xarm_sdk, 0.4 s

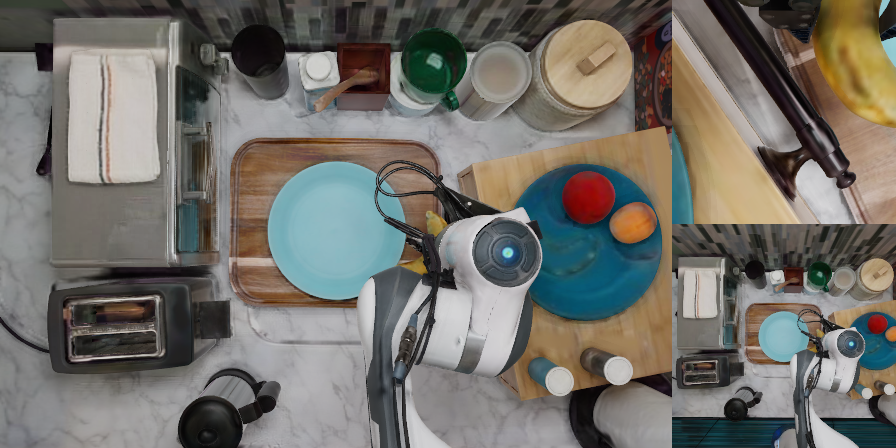R 492 -116 142, 0 1 -100, 42 91 0, 39. Camera 499 49 1082, 4 0 -100, -1 -100 0
arm.set_servo_cartesian([492.2, -116.0, 142.0, 179.8, -0.3, 155.3])
arm.set_gripper_position(377)

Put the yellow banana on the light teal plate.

arm.set_servo_cartesian([499.9, -66.3, 105.3, 180.1, -0.1, 155.4])
arm.set_gripper_position(4)
